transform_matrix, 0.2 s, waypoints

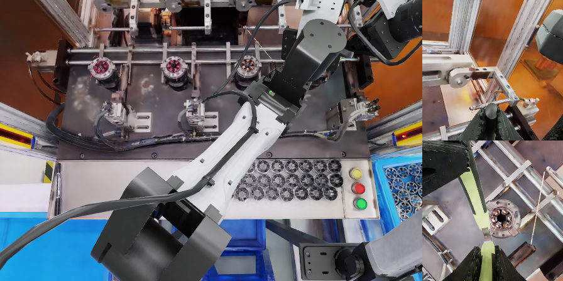R 443 -188 214, 22 35 -91, 72 -68 -8, 14. L 474 -128 242, 83 -51 -21, -44 -84 31, 10. Camera 151 86 636, 23 1 -97, 0 -100 -2
right matrix: 0.651 0.725 0.225 0.443 0.640 -0.684 0.350 -0.188 0.408 -0.084 -0.909 0.214; gripper: 0.014
left matrix: 0.332 -0.440 0.835 0.474 0.164 -0.844 -0.510 -0.128 0.929 0.306 -0.208 0.242; gripper: 0.010

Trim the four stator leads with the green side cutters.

right matrix: 0.658 0.731 0.180 0.441 0.653 -0.673 0.347 -0.187 0.375 -0.111 -0.920 0.208; gripper: 0.007
left matrix: 0.298 -0.478 0.826 0.467 0.058 -0.855 -0.515 -0.138 0.953 0.202 -0.227 0.237; gripper: 0.000
